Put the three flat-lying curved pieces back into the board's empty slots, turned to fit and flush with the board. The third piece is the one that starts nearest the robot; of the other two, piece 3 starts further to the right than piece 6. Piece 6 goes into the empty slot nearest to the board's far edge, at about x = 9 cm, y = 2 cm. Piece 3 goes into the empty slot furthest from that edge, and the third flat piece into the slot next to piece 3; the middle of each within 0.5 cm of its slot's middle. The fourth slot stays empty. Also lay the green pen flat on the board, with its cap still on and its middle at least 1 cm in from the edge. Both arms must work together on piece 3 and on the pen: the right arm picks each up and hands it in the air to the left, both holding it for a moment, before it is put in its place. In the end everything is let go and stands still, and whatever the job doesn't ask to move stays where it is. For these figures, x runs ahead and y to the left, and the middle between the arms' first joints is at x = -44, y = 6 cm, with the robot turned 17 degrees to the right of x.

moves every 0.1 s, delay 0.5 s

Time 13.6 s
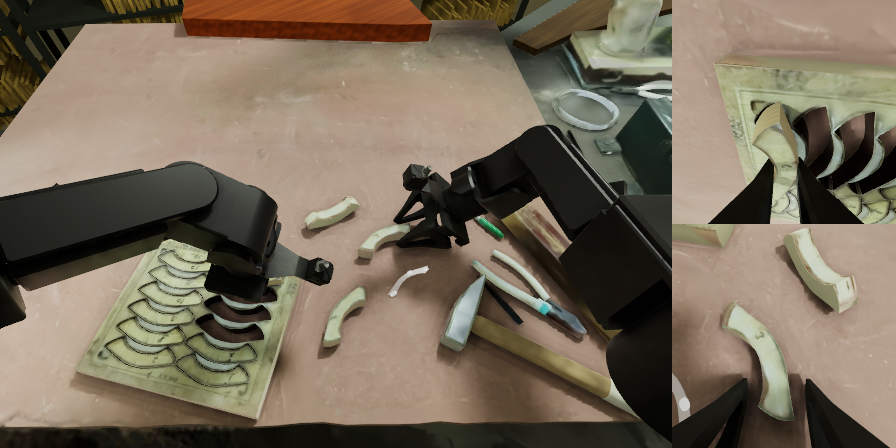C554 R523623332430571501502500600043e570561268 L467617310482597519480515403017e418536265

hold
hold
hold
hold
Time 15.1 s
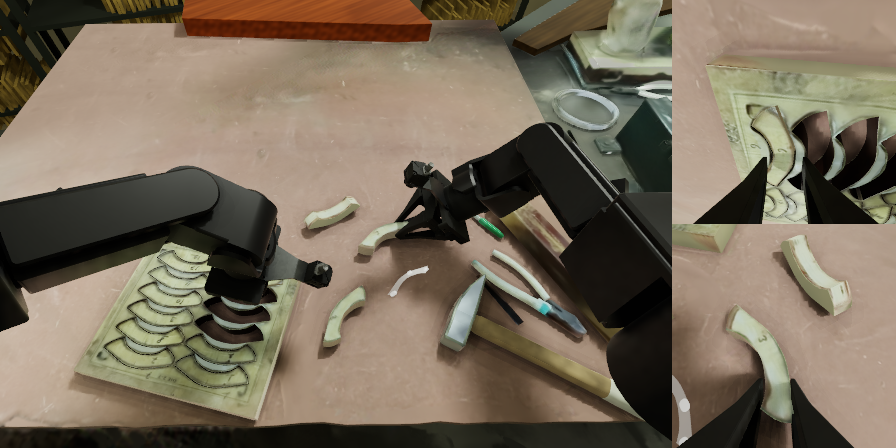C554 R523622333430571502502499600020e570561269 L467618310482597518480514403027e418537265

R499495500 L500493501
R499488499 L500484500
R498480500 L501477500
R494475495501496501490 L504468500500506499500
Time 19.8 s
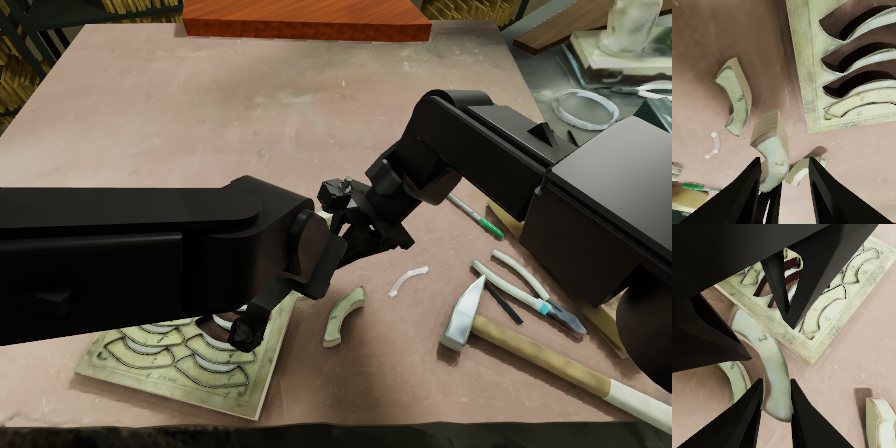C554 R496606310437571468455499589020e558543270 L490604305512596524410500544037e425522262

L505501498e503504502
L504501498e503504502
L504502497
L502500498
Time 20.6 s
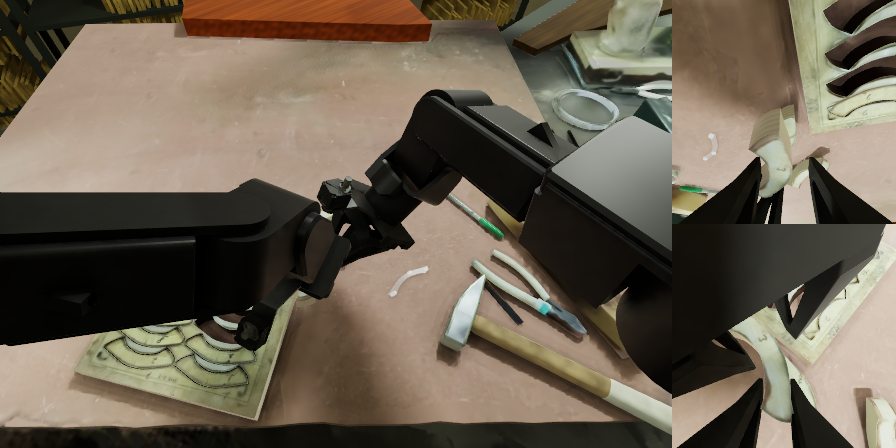C554 R496606310437571468455499589020e558543270 L491605306512596525411499545037e426524263

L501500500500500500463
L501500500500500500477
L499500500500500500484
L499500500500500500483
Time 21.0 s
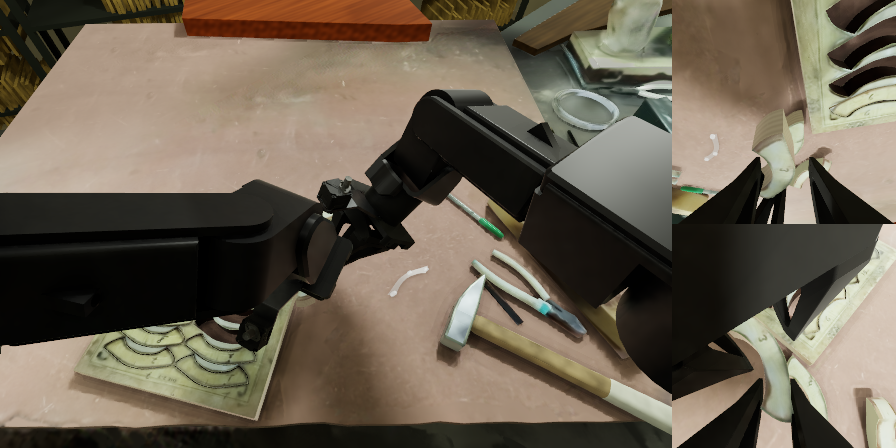C554 R496606310437571468455499589020e558543270 L491606306512596525411499545037e426524263

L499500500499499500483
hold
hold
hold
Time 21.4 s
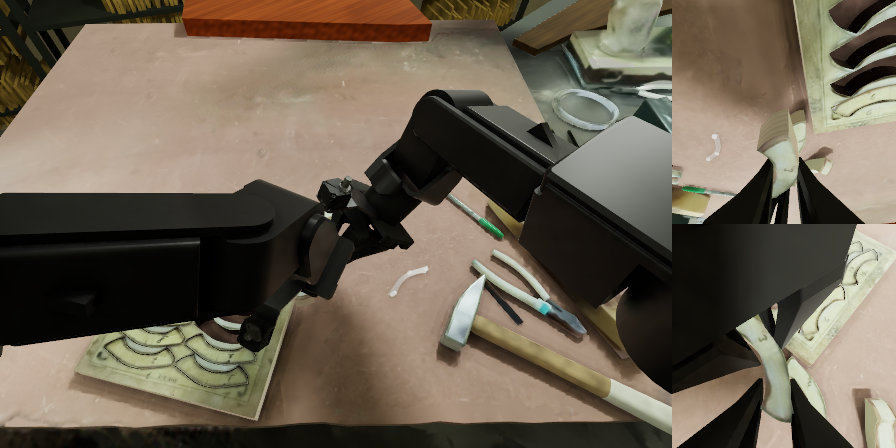C554 R496606310436571469455499589020e557543270 L492605306512596525411499545018e426524263

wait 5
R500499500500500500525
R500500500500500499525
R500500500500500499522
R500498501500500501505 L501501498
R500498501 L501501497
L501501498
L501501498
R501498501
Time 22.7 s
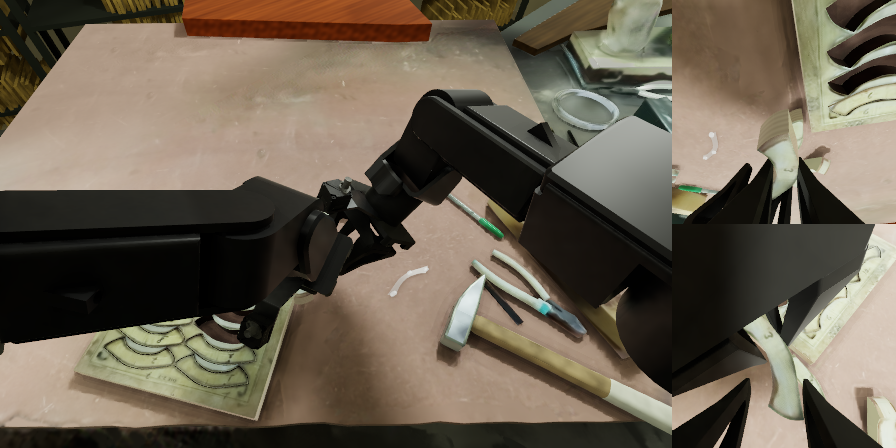C554 R496606310437571468455500589041e557543270 L491605306511596525410499544018e426524263

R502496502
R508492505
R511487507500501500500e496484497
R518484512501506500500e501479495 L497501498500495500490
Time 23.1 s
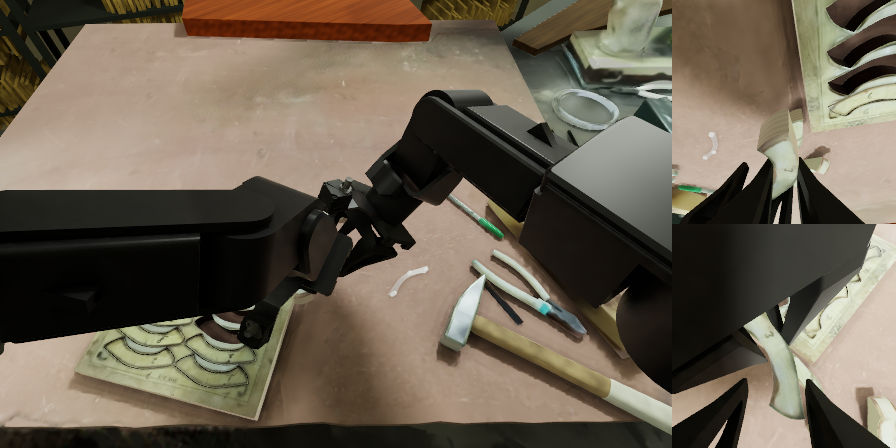C554 R496606310437571468455500589043e557543270 L491605306511596525410499544018e426524263

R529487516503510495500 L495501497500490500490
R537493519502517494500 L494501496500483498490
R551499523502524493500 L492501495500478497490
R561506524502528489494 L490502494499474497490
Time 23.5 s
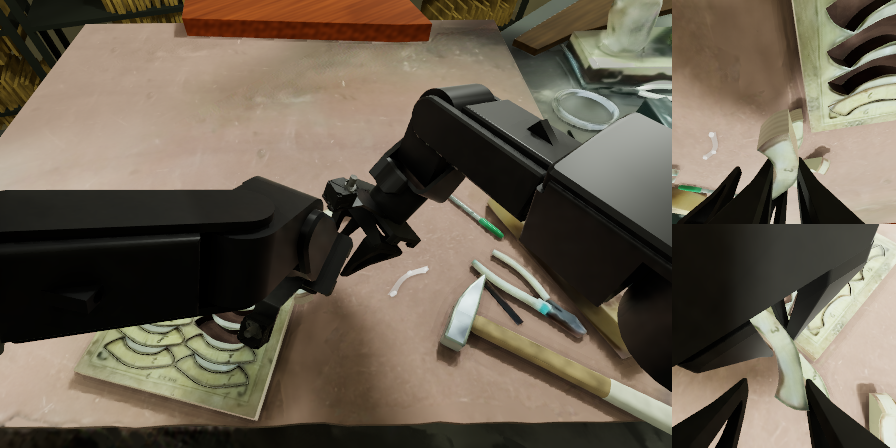C554 R498605310437570467454500589043e558542270 L491605306511596525410499544018e426524263

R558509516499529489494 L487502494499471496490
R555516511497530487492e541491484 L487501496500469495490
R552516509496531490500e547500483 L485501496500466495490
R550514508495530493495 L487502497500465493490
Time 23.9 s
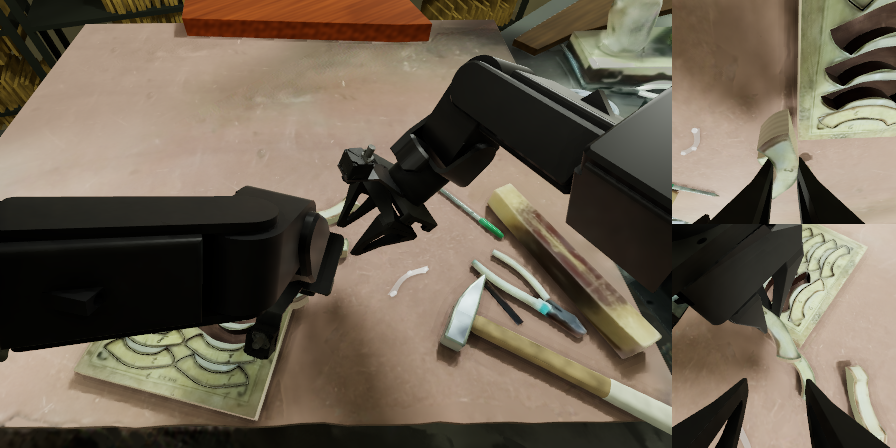C554 R504599316434573480470499595043e560534267 L488606305506596526403500524018e425526264

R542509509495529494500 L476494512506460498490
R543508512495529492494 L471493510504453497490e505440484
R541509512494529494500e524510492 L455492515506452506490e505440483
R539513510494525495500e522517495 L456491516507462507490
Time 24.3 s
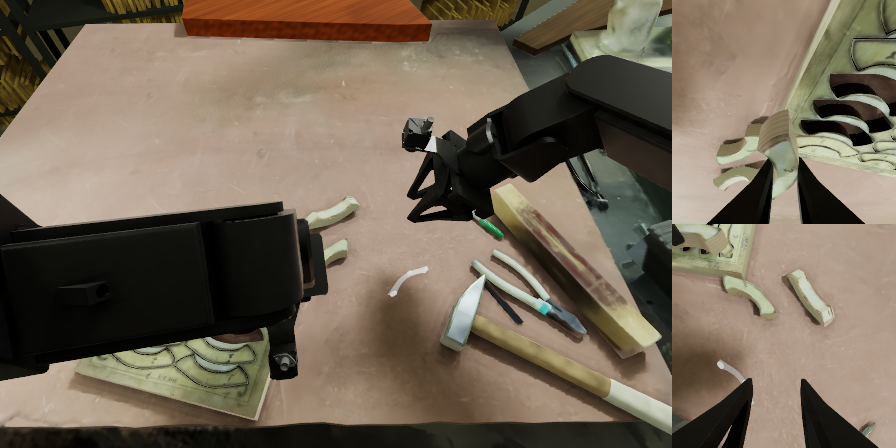C554 R528600328446583511516497599035e573527262 L483608300498597525401503483018e422537267

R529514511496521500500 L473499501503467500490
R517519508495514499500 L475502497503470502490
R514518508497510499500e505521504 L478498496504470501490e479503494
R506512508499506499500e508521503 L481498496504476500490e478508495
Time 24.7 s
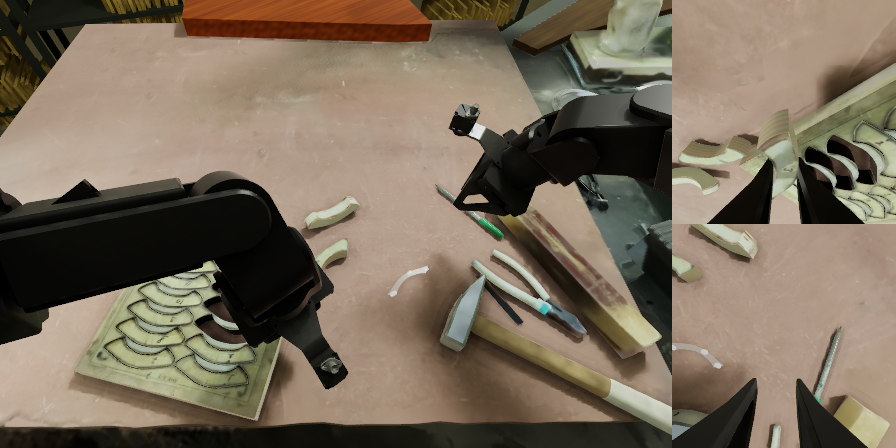C554 R547603335466590527558498581028e584527257 L480610297494597522423510437018e421532265

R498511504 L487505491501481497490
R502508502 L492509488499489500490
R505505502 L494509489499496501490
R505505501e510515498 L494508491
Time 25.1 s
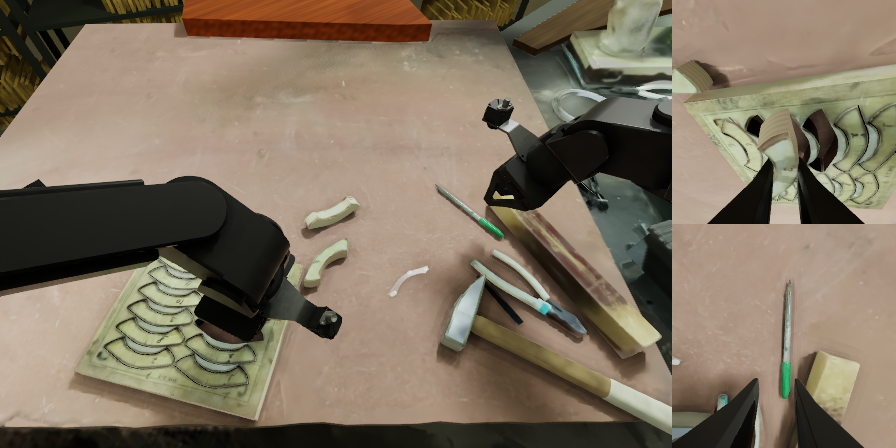C554 R559606338477593529578499563027e589531256 L469610298480596520463512408017e420525262

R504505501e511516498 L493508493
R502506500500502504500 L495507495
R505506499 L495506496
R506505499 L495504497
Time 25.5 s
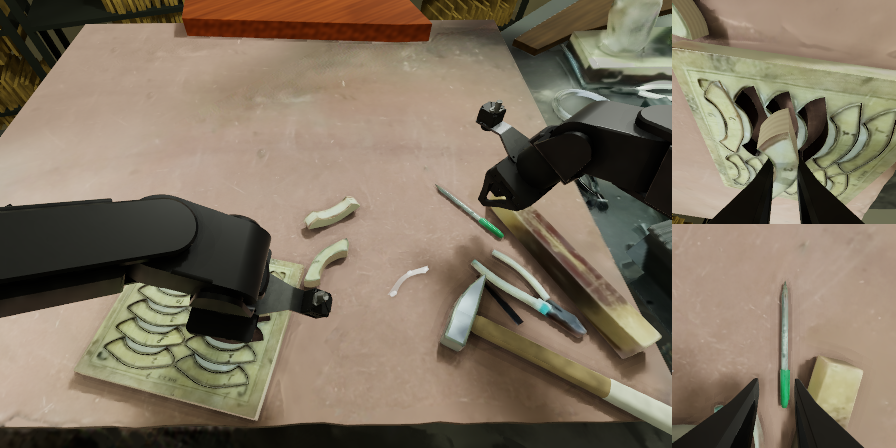C554 R557609340478593529579500561027e590536257 L465611296477596518486515402017e414527261

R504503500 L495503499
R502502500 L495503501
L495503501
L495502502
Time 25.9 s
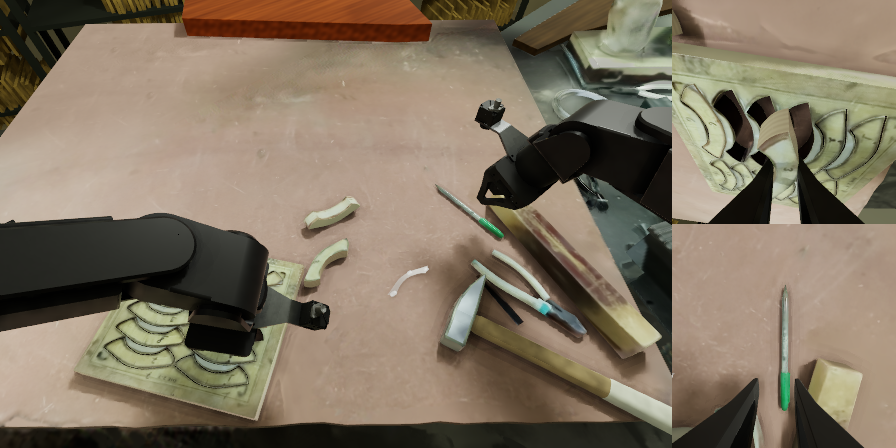C554 R557608340477593530579500562027e592538256 L465614293477596516487513402017e413528261

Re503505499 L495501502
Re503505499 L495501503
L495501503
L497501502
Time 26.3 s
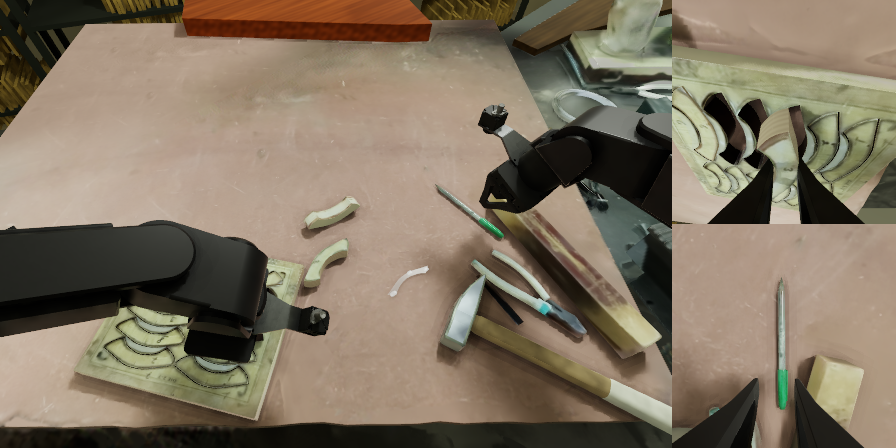C554 R558610340477593529580500561027e592539256 L465614292477596515487513402017e413528261

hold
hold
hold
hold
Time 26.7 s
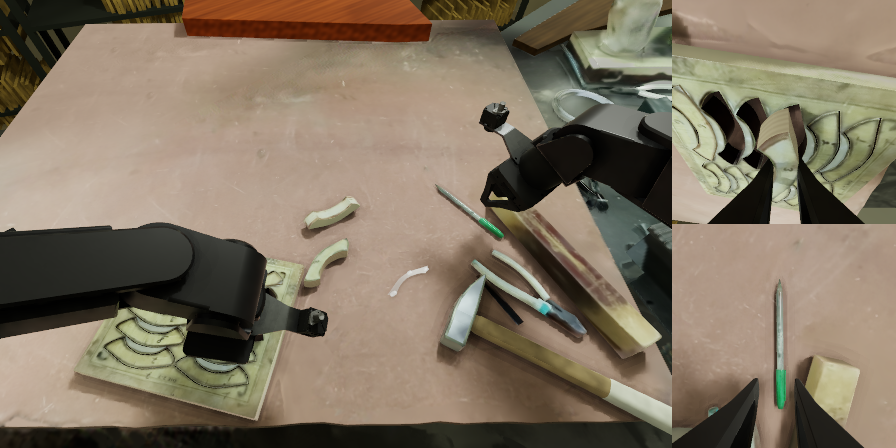C554 R559610340477593530580500561027e593540256 L464615292476596516487513402017e413528261

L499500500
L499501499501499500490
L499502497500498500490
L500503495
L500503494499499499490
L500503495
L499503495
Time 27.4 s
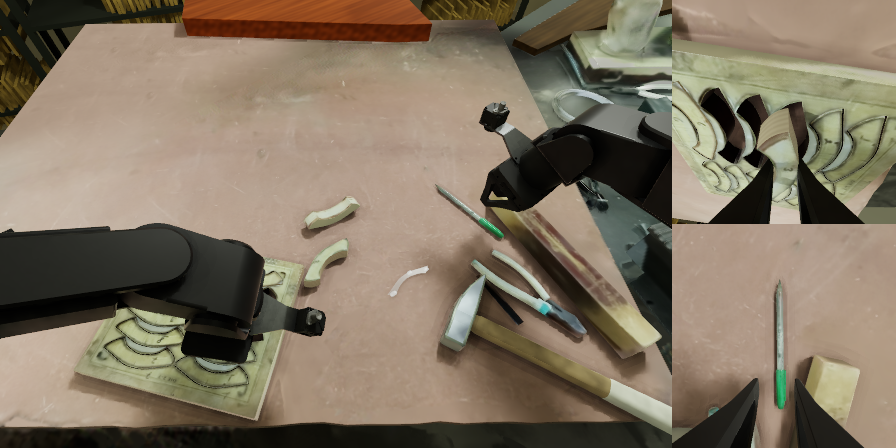C554 R559609340477593530580500560027e593540256 L463615292476596517488514402017e412529261

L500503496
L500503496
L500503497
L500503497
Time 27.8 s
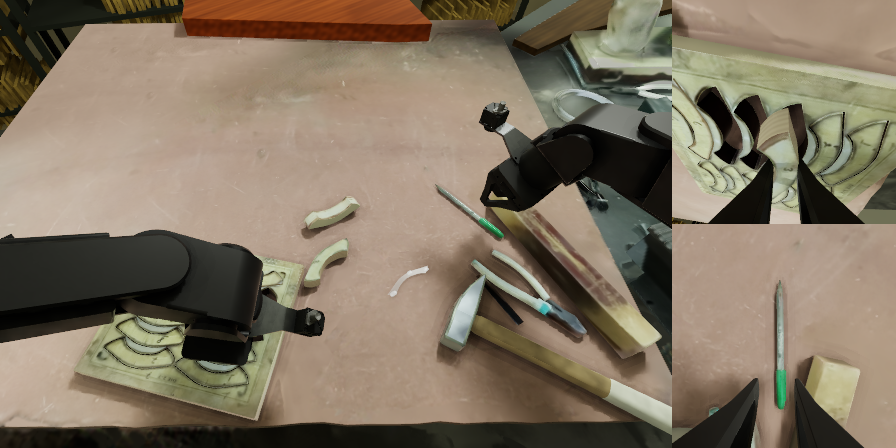C554 R559609340477593530580500560027e593540256 L463616291476596517490515402017e412529261

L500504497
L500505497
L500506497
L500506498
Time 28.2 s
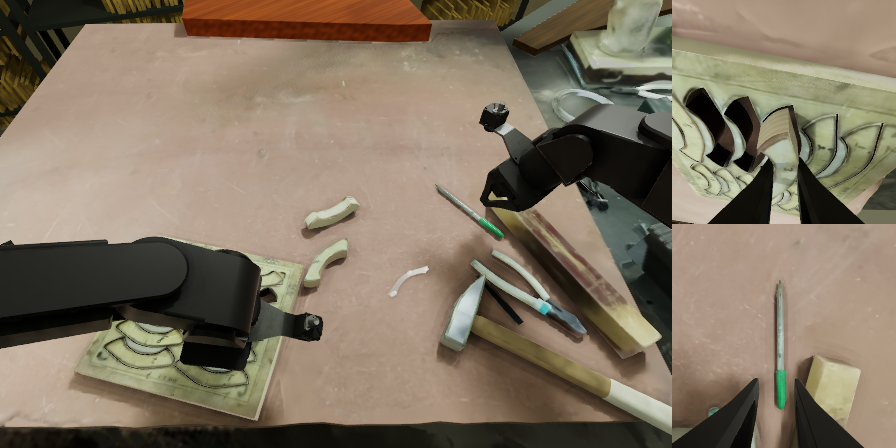C554 R559609340477593530580500560027e593540256 L463617290476596516490515402017e411530261

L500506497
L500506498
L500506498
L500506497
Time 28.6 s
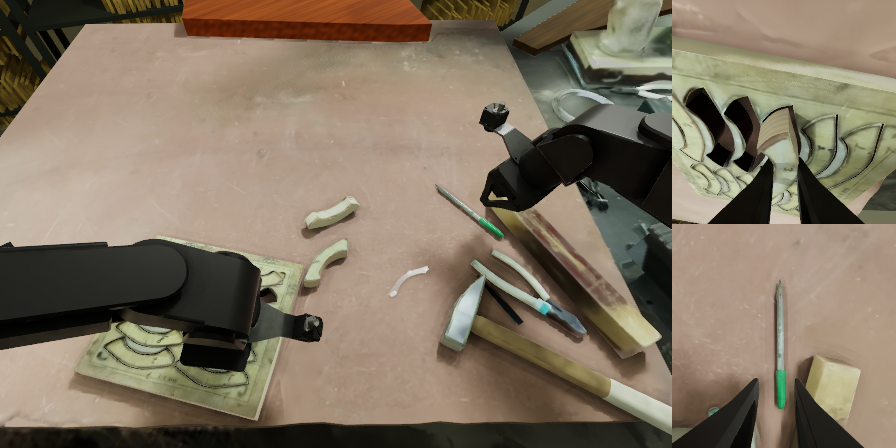C554 R559610340477593530580500560027e593540256 L463617290476596517490515402017e411530261

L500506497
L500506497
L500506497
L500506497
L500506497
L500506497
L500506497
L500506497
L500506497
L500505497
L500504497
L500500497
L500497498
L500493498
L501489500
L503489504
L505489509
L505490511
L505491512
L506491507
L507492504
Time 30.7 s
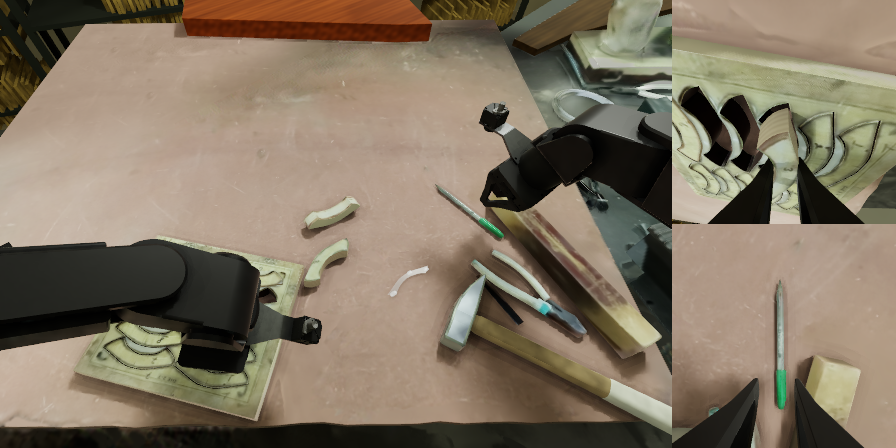C554 R559610340477593530580500560027e593540256 L462617290476596516489514402017e411530261

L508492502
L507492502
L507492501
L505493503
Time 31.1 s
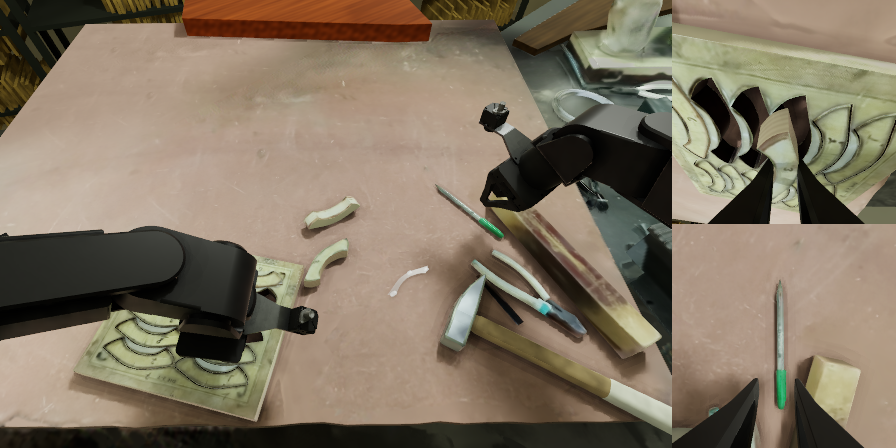C554 R559610340477593530580500560027e593540256 L461616292475596516490514401017e411530261

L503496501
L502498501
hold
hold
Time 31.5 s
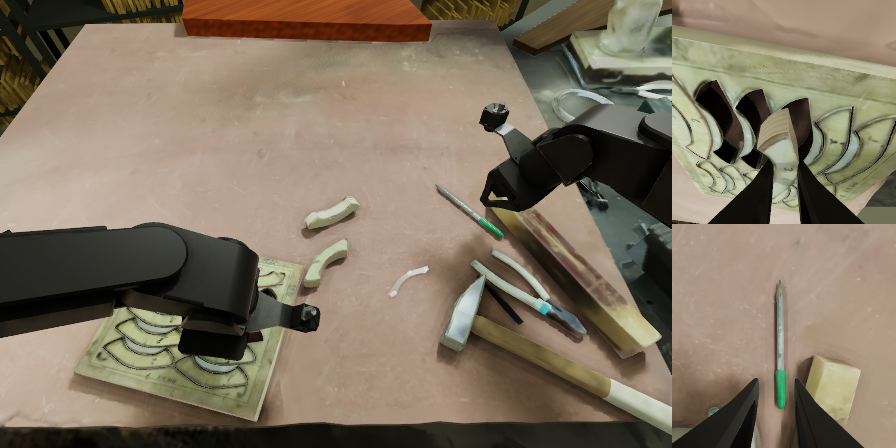C554 R559610340477593530580500560027e593540256 L462616293476596515490513401017e411529261

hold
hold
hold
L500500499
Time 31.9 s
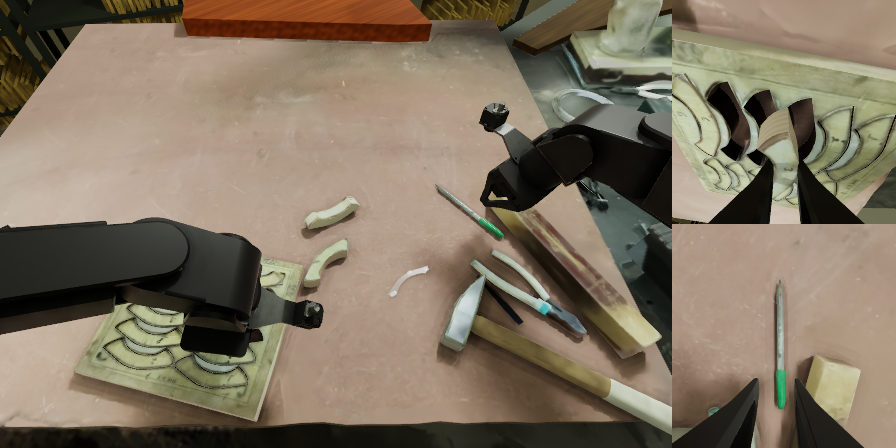C554 R559610340477593530580500560027e593540256 L463615293476596516490514401017e412529261

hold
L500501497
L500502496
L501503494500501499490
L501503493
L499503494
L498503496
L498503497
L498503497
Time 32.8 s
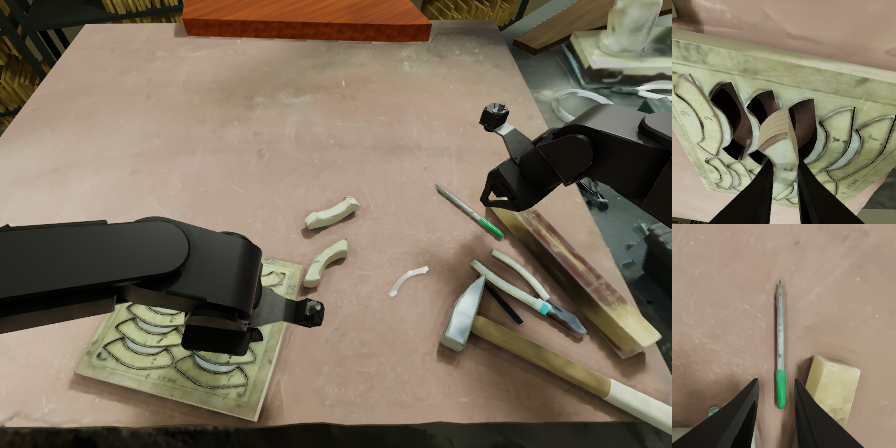C554 R559610340477593530580500560027e593540256 L463614293476596516491514401017e412528261

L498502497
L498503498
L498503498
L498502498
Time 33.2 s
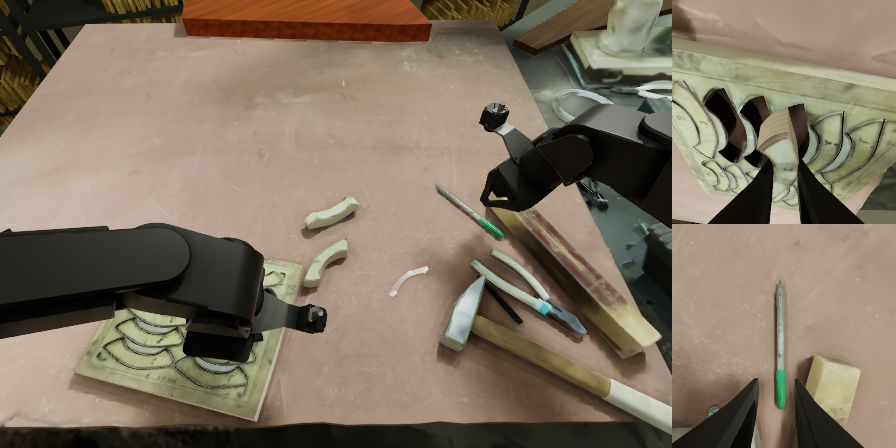C554 R559610340477593530580500560027e593540256 L464615292477596516490514402017e412528261

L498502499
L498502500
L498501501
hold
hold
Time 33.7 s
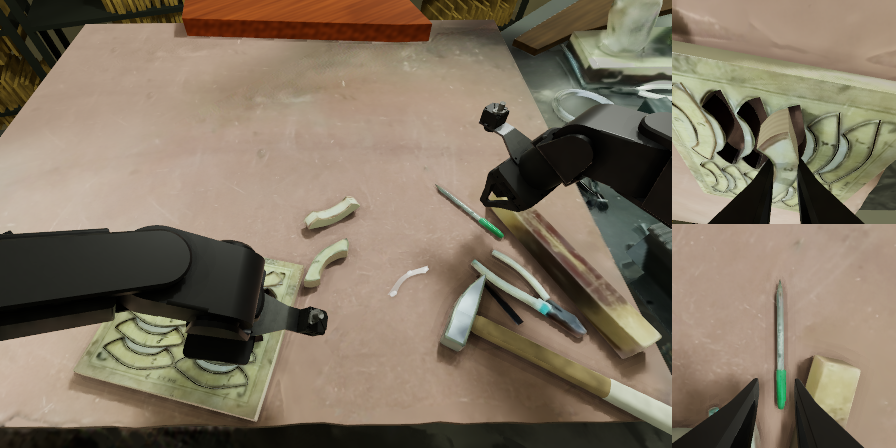C554 R559610340477593530580500560027e593540256 L464615291477596516490514402017e412528261

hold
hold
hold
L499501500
